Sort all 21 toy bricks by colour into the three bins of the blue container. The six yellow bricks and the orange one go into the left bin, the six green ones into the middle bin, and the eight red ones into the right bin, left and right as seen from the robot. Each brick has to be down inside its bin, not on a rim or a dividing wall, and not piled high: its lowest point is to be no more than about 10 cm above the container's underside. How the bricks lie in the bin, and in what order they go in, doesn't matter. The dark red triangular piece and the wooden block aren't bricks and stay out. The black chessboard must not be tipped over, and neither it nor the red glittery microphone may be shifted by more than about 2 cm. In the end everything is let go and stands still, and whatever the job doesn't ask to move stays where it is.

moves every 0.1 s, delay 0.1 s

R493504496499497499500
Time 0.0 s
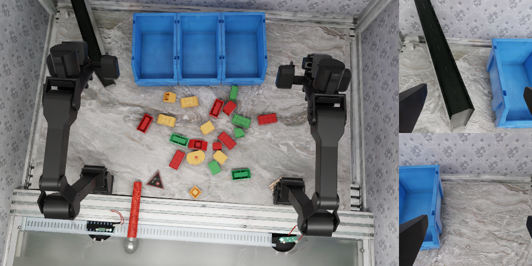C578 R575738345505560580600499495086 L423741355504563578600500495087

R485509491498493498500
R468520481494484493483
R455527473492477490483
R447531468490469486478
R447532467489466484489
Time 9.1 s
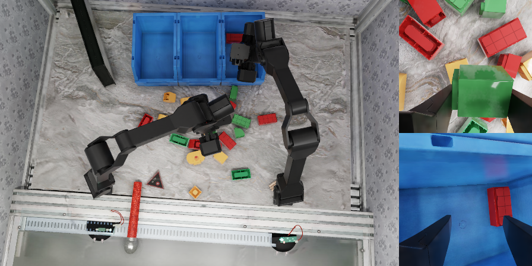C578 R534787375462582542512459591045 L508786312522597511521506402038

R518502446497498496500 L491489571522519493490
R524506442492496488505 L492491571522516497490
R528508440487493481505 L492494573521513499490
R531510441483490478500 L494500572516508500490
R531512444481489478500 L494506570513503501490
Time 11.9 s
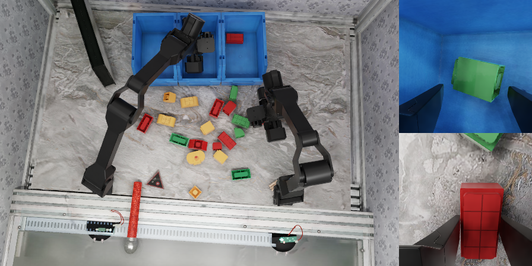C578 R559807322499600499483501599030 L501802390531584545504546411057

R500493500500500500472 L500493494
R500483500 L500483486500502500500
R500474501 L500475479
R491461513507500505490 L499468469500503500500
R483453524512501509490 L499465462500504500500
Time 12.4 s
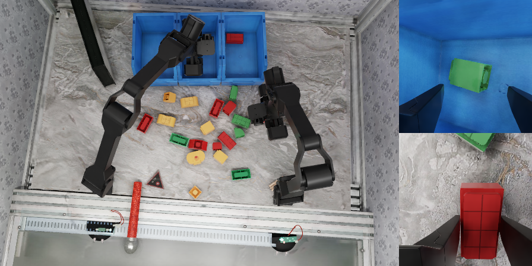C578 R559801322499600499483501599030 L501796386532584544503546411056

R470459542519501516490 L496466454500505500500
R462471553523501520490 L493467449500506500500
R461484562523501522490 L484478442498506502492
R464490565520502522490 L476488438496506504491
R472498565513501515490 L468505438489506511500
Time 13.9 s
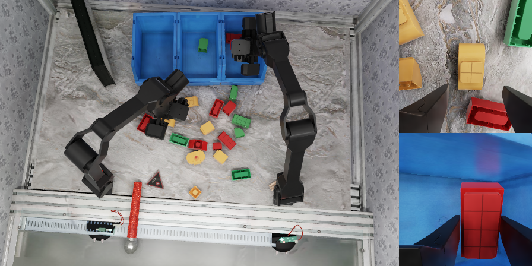C578 R535789384463582543499454589030 L470795320500600498474498403048

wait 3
R500504503 L500508501
R500507507 L500517501
R499514512 L499528501
R499519515500501500490 L500534501501501500500
R500516513 L500528500
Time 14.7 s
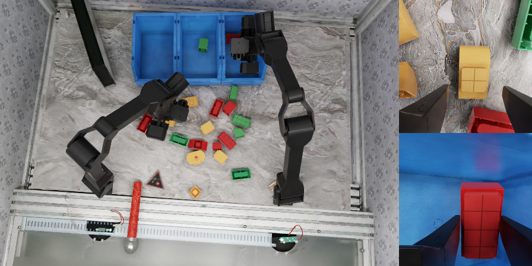C578 R534792386463583542499454589030 L470800321500600498474498403048

R500511510 L500518500
R499507506500500500516 L500510500500500500460
R500505504500500500516 L500507500500500500460
R499502502500500500516 L500504501500500500468
L499503499499500500474
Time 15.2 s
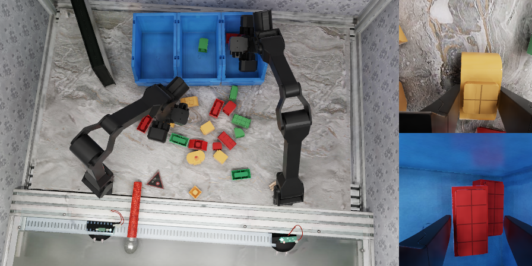C578 R534798391463583543500454589046 L470809321501600500474500403027

R500495496 L499498499499500500474
R501491492 L499494499499500501474
R501481482500499500500 L499479500500500500490
R500472474 L500466501501500499490
R500477461500498500500 L498452516507496491490
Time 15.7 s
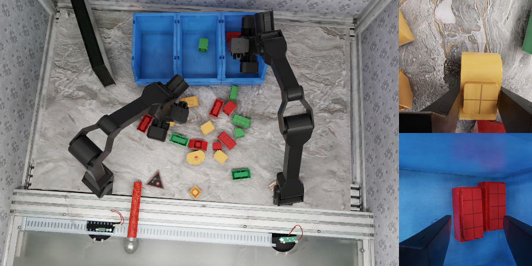C578 R535793386463583543500454589045 L470804321501600499474500403027

R499486451499497501500 L496444530512492483490
R498494443499495500500 L494447546517490476490
R496495440500494499500 L494454554520489474490
R493499434496491494517 L493467563521490476490
R491502431492489489517 L493475567521491479490
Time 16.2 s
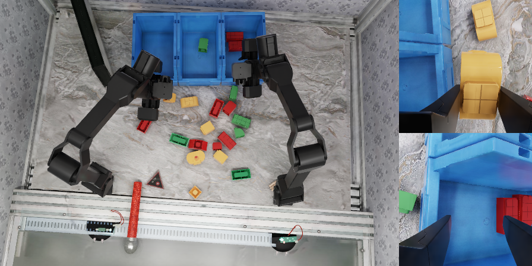C578 R533786360461583539493455589050 L467779341531591527494530405027

R489506429488485483525 L495494569514492488490
R488509428487482480515 L498508569507492494490
R487510429487477478511 L501521563502493498490
R487511429487475478500 L501528558501494499490
R489510436490475481500 L503528546500497500490
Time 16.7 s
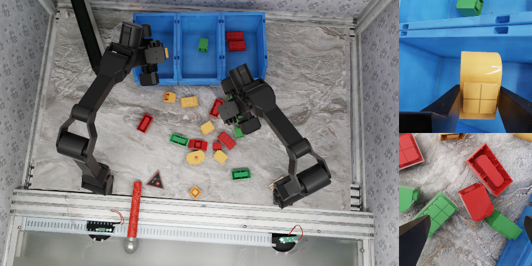C578 R527790324482598510454482587082 L466781375540579547512546412027

R490509442493476485500 L503524537500498500490
R493507460496483491500 L502516524
R495504474498489495500 L501510515
R498501490500496498500 L500504506
R499501497 L500502502
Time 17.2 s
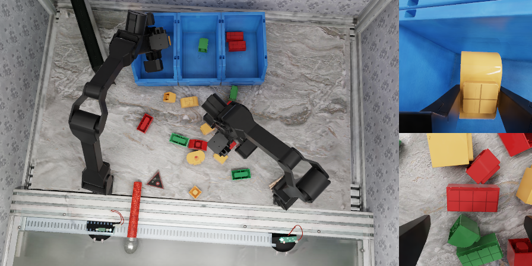C578 R523793304499600498429500570082 L466791388538579547515545412027

hold
hold
hold
R501508500 L500504504500499500490
R501517501500501500500 L500508507
R501528501 L500514513500499500490
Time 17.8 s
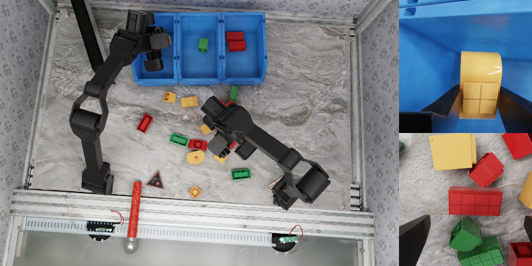C578 R523794303500600499428501569082 L467792389538579547515545412027

R500534501 L499518517500498500490
R500527500 L500516515
R500518500 L500511511
R500510500500501500460 L500507507500499500518
R501507499499501500460 L500504505500499501518
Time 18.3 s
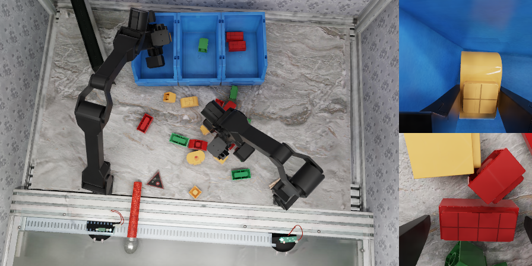C578 R523807303500600499428501570074 L466799396537579548517545412027

R500503500500500500460 L500502502500500501517
R501502499500500500460
R500497499500500500460 L501498497
R500493499500500500460 L501496495
R501479501 L500490491
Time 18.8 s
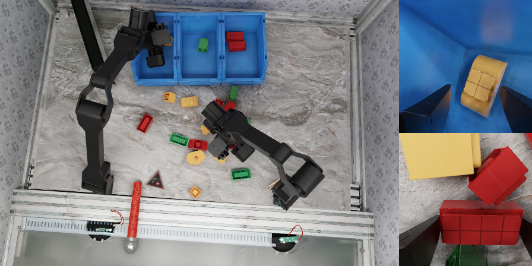C578 R523807303499600499429500570062 L466800396536580548517545413044

R501466503500501501490 L500486487
R505458521501510506490 L500482480500502500500
R508454539503519510490 L500479475
R511462556505525515490 L500485465500503500500
R512472562506526517490 L500491458500504500500
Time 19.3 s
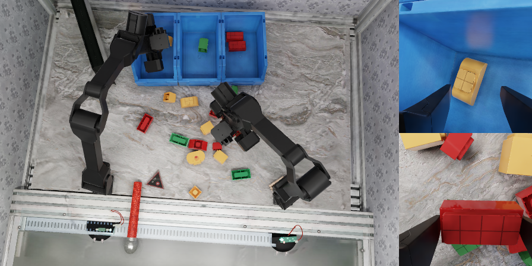C578 R525791311493600501439494579062 L466792389537580548516545412044

R513481568507525518490 L501497454499504500500
R513484569508523518490 L502498453499505500500
R512490570508520516490 L505501451493503503500
R511495571507517514490 L507504448487502506500
R508504568504512509490 L510507450484501509500
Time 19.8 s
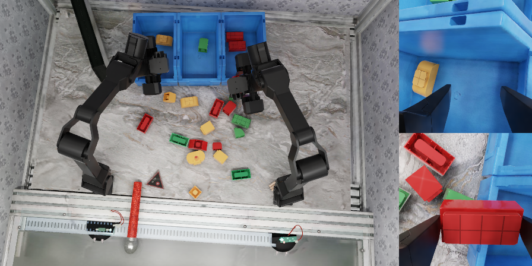C578 R533782348467591523485470594062 L468789364539583540508540409044

R507512565502508504490 L510511452482501510500
R503517551501505501490 L510511463487502509500
R501518539501503501490 L509510470491503507500
R499515523 L506507481495502504500
R499510514 L504505488497501502500
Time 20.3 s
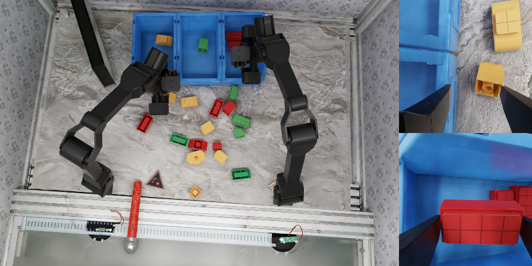C578 R535789374465589530498467594062 L473794344527594519501520402044

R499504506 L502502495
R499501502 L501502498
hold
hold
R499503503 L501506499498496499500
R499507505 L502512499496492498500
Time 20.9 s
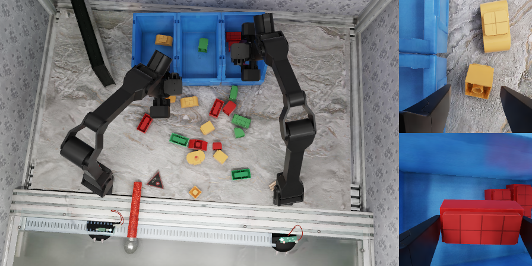C578 R535791376465589530498467594062 L474795342526595517500518402044

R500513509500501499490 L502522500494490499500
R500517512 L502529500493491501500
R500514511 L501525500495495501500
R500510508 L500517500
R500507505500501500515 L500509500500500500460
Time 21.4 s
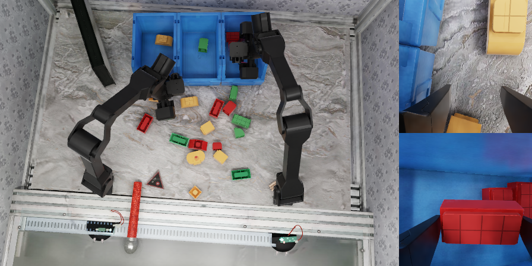C578 R535797381466589530498467594062 L474805342524596512514509401044

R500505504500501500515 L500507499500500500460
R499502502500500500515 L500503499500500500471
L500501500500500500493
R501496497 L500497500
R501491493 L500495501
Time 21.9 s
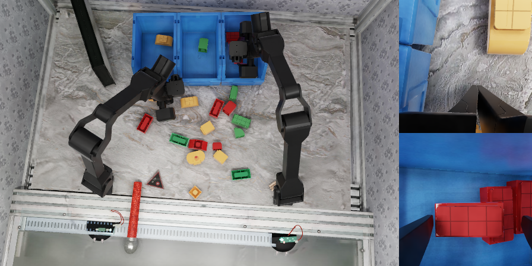C578 R535799382466589530499467595077 L474808342524596512514509401000

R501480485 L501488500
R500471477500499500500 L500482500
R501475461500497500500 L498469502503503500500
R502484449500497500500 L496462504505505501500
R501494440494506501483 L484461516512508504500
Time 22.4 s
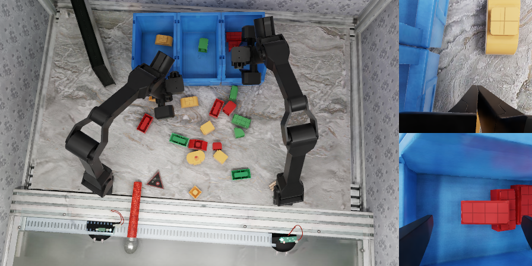C578 R535788370465589530497467594077 L474798342525596513512511401000

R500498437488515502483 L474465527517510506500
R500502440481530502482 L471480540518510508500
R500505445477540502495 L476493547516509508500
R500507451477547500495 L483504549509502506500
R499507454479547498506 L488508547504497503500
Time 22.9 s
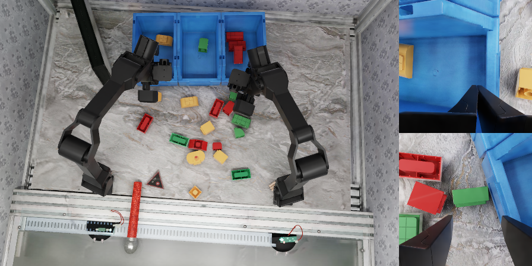C578 R535787343472594520532489594042 L463788357519593533495534406000

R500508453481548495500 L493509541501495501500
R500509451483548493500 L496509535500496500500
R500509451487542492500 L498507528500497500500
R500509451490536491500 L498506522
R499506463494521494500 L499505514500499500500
